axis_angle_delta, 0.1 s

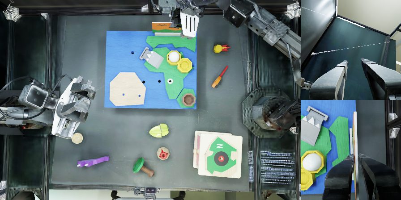R 301 -74 176, 1 48 -88, 100 -2 0, 4. L 39 123 445, 24 -53 81, -90 18 39, 19. Camera 6 -14 861, 5 2 -100, 0 -100 -2

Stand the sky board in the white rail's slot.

right position: 0.0 0.0 -0.5; rotation: -0.66 0.40 0.64 0.2; gripper: 0.0
left position: 0.0 0.0 0.0; rotation: 0.01 0.34 0.94 0.1; gripper: 2.0
